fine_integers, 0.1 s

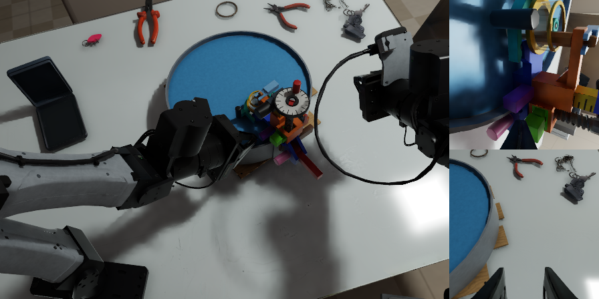R 378 -150 149, 76 36 -54, 43 -90 0, 29. L 265 46 102, 60 -61 -52, 35 -38 85, 0. Camera -88 -1 737, 46 12 -88, 13 -99 -7
37822,-14975,14915,-25286,-5672,-13749,2889,26549,4607,10233,19999,7989,4621,0

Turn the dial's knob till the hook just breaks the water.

37706,-12540,20476,-24925,-5954,-13564,2848,25318,5689,9506,20395,7666,5607,0
